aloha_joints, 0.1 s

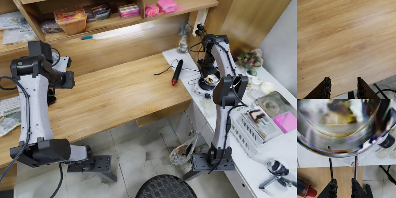R joints 2 131 135 -91 5 74, 445 -310 153, 4 -8 -100, -95 -30 -2, 17. L joints 13 77 98 -83 6 10, 276 356 306, 46 1 -89, 1 -100 0, 29. Camera -162 17 857, 54 -1 -84, -1 -100 0
[0.219, 1.344, 1.706, -1.454, 0.101, 0.178, 0.31, 0.030, 2.285, 2.348, -1.586, 0.094, 1.292, 0.19]

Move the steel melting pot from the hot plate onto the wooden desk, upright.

[0.219, 1.344, 1.706, -1.454, 0.101, 0.178, 0.32, 0.034, 2.289, 2.348, -1.583, 0.094, 1.294, 0.62]
